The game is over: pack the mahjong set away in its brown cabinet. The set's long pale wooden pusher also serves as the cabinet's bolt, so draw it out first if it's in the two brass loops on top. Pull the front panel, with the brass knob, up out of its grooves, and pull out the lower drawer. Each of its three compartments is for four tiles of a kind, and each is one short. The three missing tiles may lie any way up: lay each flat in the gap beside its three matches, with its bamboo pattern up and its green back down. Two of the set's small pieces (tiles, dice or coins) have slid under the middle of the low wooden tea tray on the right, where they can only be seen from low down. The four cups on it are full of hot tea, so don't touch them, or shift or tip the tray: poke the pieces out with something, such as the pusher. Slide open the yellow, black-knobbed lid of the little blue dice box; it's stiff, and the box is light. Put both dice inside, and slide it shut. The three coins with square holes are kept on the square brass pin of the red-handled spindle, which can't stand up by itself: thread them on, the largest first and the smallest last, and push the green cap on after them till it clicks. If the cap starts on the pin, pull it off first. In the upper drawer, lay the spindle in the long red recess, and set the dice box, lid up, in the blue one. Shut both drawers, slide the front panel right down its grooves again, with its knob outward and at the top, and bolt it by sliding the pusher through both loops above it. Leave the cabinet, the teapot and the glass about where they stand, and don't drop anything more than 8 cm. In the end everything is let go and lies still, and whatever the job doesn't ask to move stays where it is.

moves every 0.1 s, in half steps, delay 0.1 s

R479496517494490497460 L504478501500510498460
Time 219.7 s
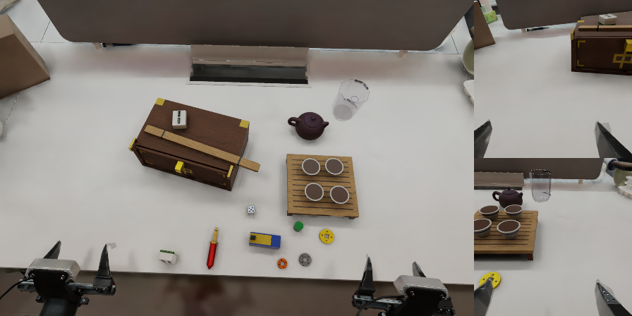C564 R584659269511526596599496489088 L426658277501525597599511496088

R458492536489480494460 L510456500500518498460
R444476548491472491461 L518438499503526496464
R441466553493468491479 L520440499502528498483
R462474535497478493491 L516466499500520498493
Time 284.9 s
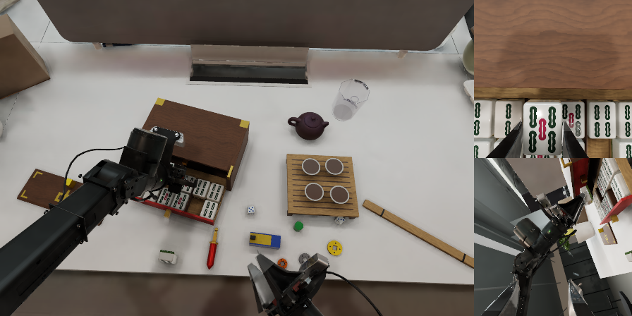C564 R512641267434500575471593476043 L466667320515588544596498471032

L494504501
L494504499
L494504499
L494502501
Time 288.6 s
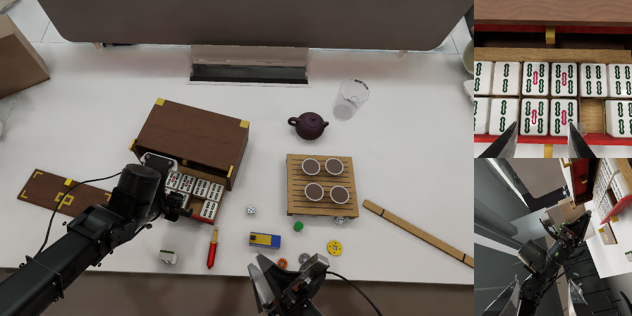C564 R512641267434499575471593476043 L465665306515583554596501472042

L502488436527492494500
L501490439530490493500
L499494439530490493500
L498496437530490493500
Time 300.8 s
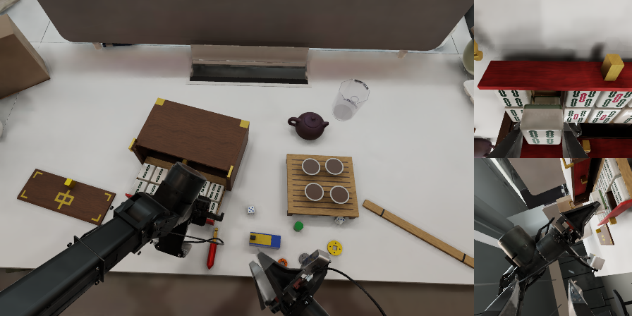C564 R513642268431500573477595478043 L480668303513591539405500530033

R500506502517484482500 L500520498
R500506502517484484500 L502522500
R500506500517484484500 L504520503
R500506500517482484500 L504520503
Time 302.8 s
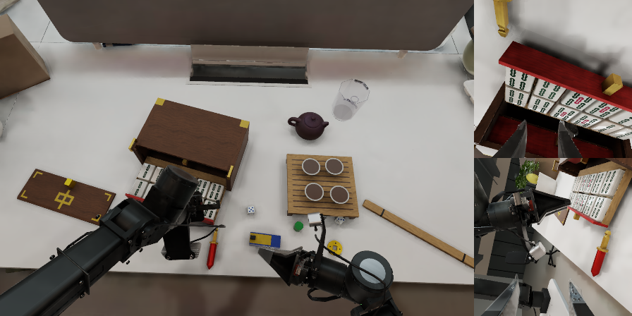C564 R517651273408517536527593524043 L478664301516589543402520495025

R502514500515484484500 L498486500497458477500
R504514501515484484500 L496488499497458477500
R504512501515482484500 L494488497499458478500
R504512501513482484500 L494488497499458478500
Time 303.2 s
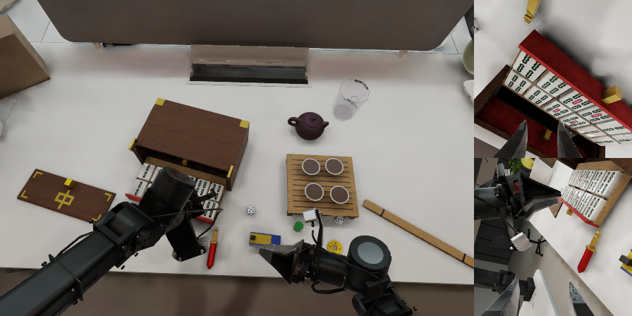C564 R518653274407524530534587535043 L478661301516588545410532470025

R502512498513482482500 L492490499498458475500
R502512498513482482500 L492492499498460473500
R504514499513482484500 L492494497496460473500
R506514499512482486500 L494494499494462471500
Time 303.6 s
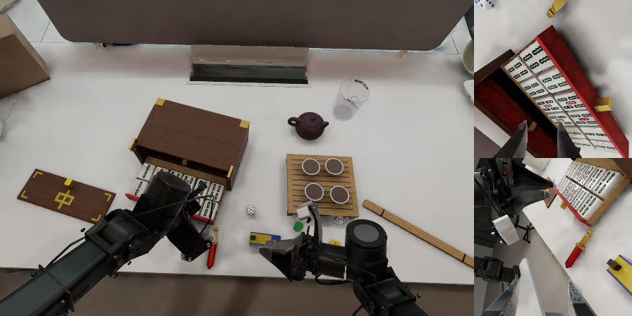C564 R519655275408532523539580546043 L476660300517586549425543449025

R504512499512482486500 L496496499495462469500
R502510498513482484500 L498496498495464469500
R505510497513482484500 L498494498495464469500
R507512497513482484500 L496494497495464469500
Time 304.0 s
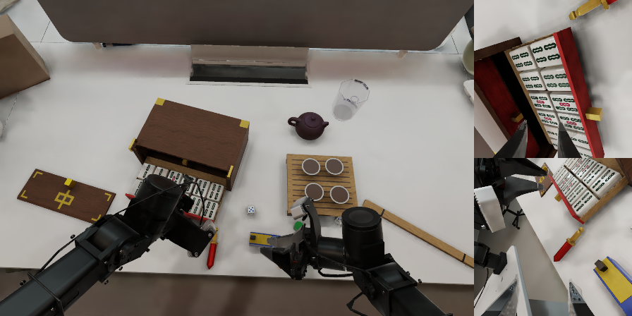C564 R519657276409539517541571557043 L475660299520584550447552433025

R506512499513484484500 L496496499495462469500
R506512501513484484500 L496496499495462469500
R506512501513484484500 L496496497495464469500
R506512501513484484500 L496494497495464469500
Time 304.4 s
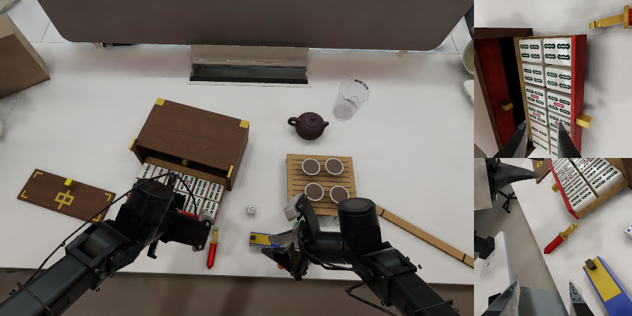C564 R520659277412547512542561567043 L473659298523582552474557422025

R506512501513484484500 L496496499495464469500
R506512501513484484500 L494496499495462469500
R506512499513484484500 L494496499495464469500
R506510499513484484500 L494496499495464467500
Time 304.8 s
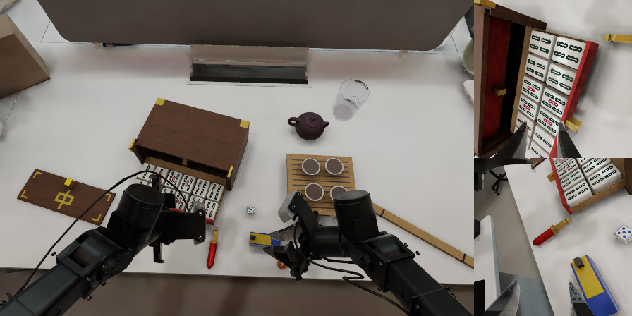C564 R522661278417554509541550576043 L471659297525580555502556417025

R506510499513484484500 L494496497495464467500
R506512499511484483500 L494496497495464469500
R506512499511484483500 L494496499495464469500
R506510499511484483500 L492496499495462469500
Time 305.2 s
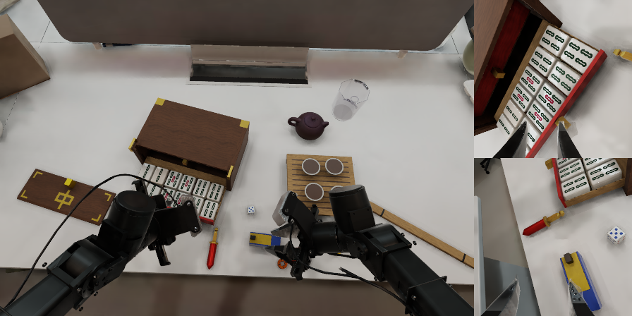C564 R523663279422562506538539584043 L469659296526577558530550419025

R504510499513484484500 L492494499495462469500
R504510499513484484500 L492494501497462469500
R506510499511484483500 L491496503497462469500
R506510499511484483500 L491496503497462469500
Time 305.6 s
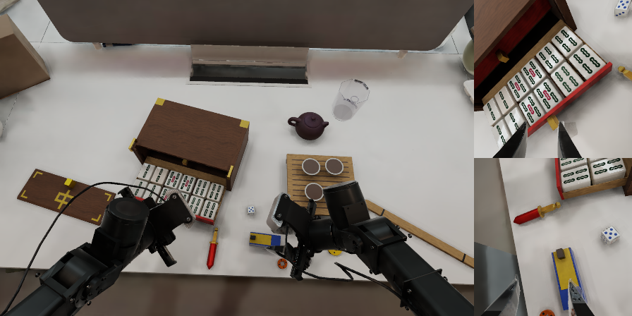C564 R524665280428569505533527591043 L468659295527575561556539427025

R506510499511484483500 L491496503497462469500
R506510499510484485500 L491496503496462471500
R506510501510484485500 L491494503494462471500
R506510499511484483500 L492494501495462469500
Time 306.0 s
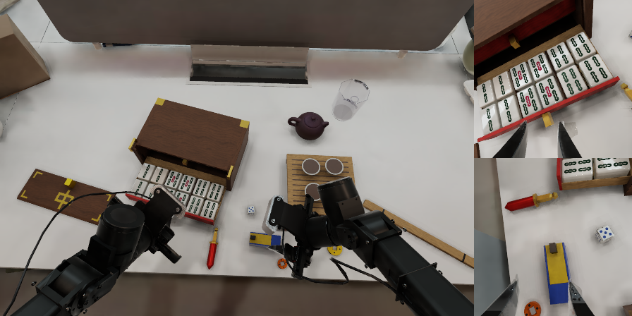C564 R525667282435576505526516595043 L466659294525573564576526441025

R506510499511484483500 L494496501497462469500
R506510499511484483500 L494496501496462471500
R506508499508488487500 L490496500497468477500
R504504499506490489500 L488496500499476482500
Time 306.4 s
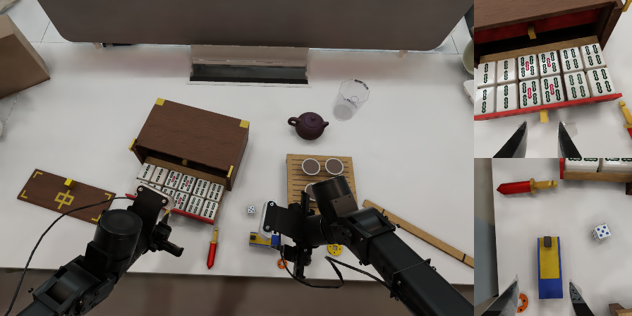C564 R526669283442581506518505598043 L464659294523571567591509459025

R504504499506492491500 L486496498500482486500
R503504496506492491500 L486496498500484488500
R503504494501494494500 L492496501501488492500
R501500494 L495498503501494496500
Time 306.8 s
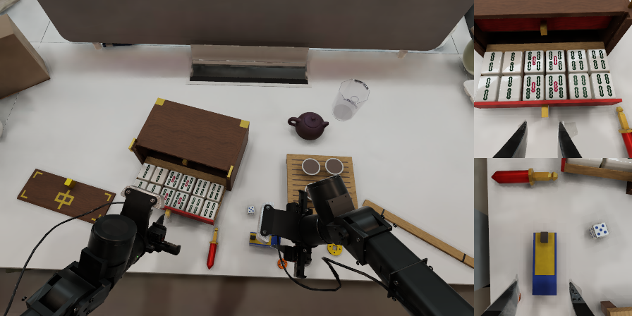C564 R527670283447584508513499599043 L462659292522570568595501468025

R501500494 L497498504
R501500494 L499498504
R501500494
R501500496
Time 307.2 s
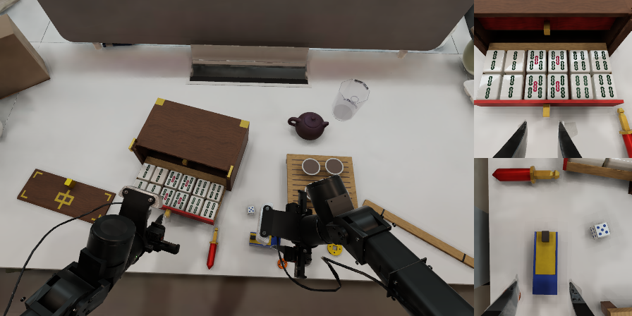C564 R527670283447585507512500599043 L462659293521570568595501470025

hold
hold
hold
hold
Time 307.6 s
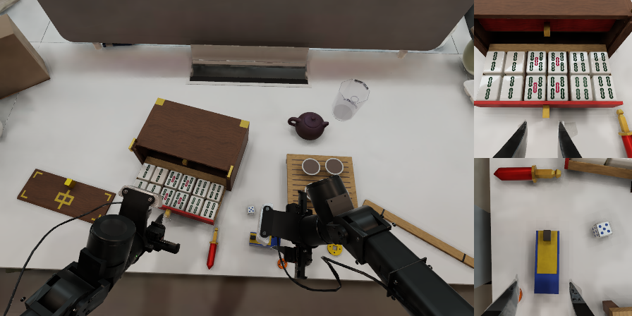C564 R527670283447585506512500599043 L462658293522569569595500470025

hold
L500528502511498496500
L499558504523498494500
L501542504519498495500
L506530511524500492500
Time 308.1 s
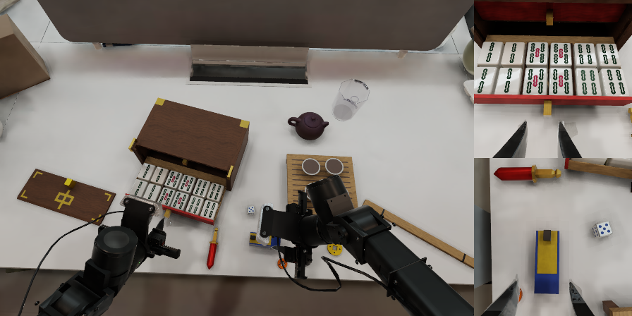C564 R527670283447585506512500599043 L461667292522565573596500471025

L506544513530500491500
L501538504521500495500
L509516522523500494500
L513522534526500492500
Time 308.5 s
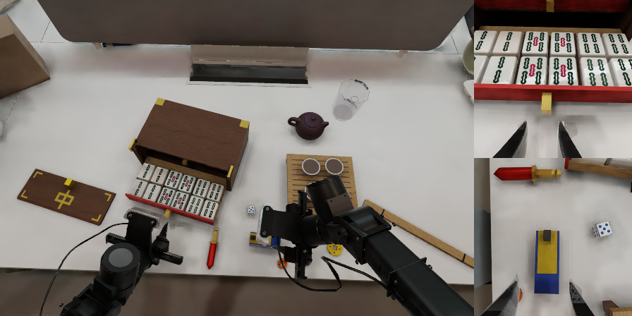C564 R527670283447585506512500599043 L461676293524555580596500472025

L511518534517502497500
L514490541513502496500
L520484556509502497500
L522496564
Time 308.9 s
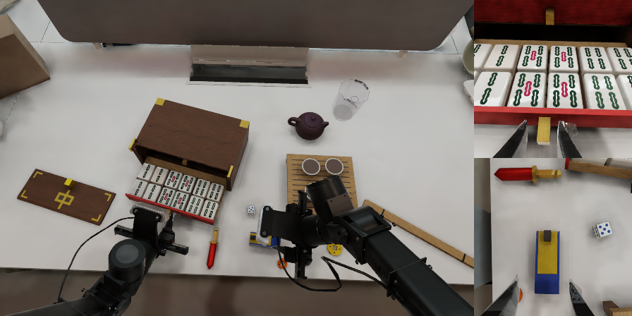C564 R527670283447585506512500599043 L464678300525547585596500472025

L523496562
L523496562
L522498566
L521498562
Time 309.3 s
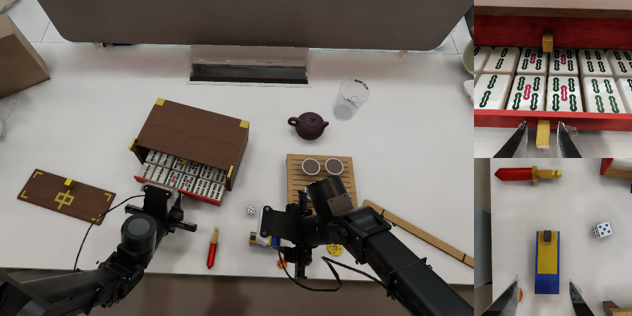C564 R527670283447585506512500599043 L468678313525546585596499472025

L523498560
L524498567
L523500560
L516500541
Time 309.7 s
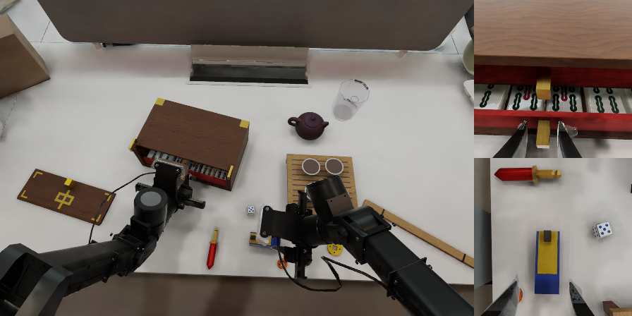C564 R527670283447585506512500599043 L472678326525546585596499472025

L512500526
L508500515
L506500511
L505500505
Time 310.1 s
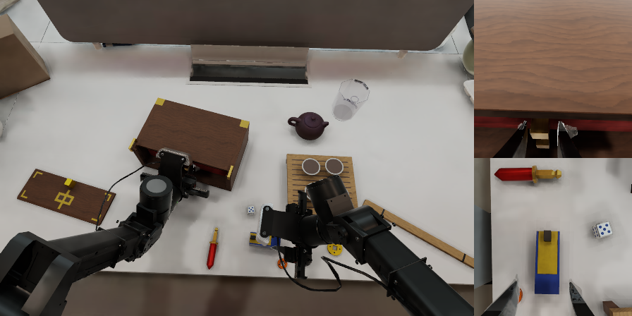C564 R527670283447585506512500599043 L473678331525546585596499472025

L504500503
L504498503
L504498503
L501466496
L498434488
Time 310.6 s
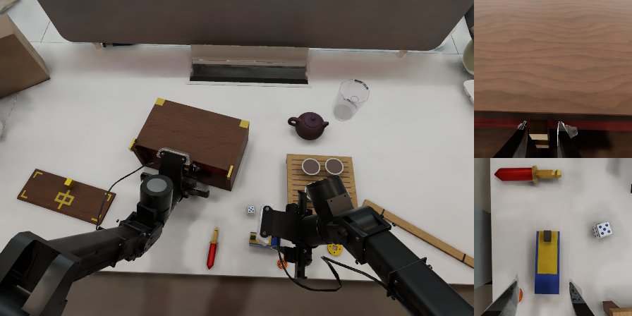C564 R527670283447585506512500599043 L473678331525547585596500472025

L501444494
L504480503
L502508500
L502504498
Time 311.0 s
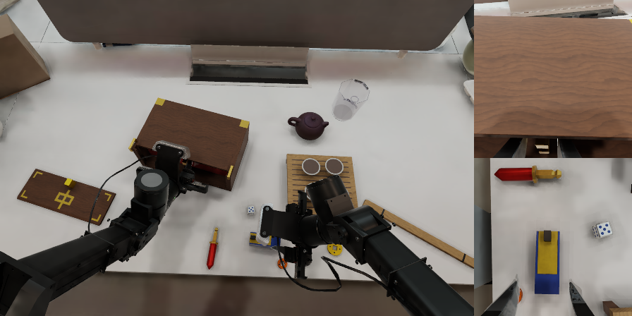C564 R527670283447585506512500599043 L473670331525546585596499472025

L502500498500502502476
L502500498500502502476
L502500498500500502491
L502500498500500500491
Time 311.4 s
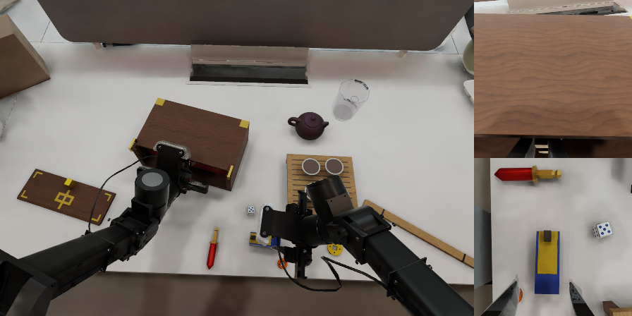C564 R527670283447585506512500599043 L474670331525546585596500471010

L500500500500500500491
L491500470
L483502443
L480502436
L478502436
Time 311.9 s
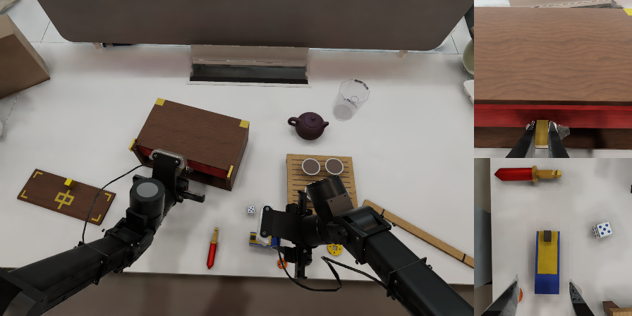C564 R527670283447585506512500599043 L472670325526546585596500471010

L477502430
L480502436
L480502436
L476502431
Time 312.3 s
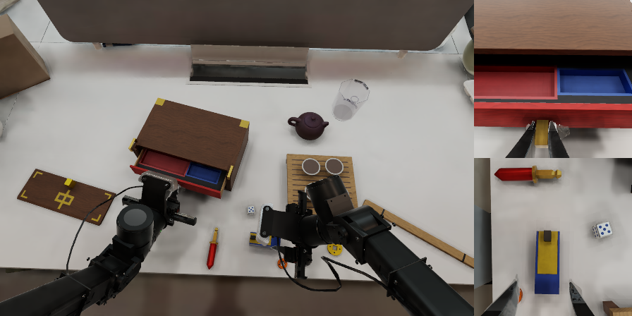C564 R527670283447585506512500599043 L468670312526546585596500471010

L478502436
L485502455
L491502470
L493502481
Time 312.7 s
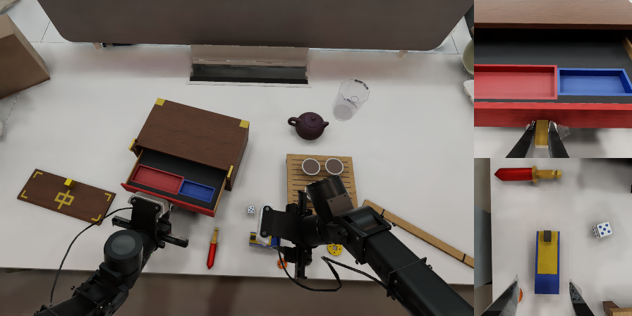C564 R527670283447585506512500599043 L465670302526546585596500471010

L494502487
L495500493
L497502495
L498502498498498500517
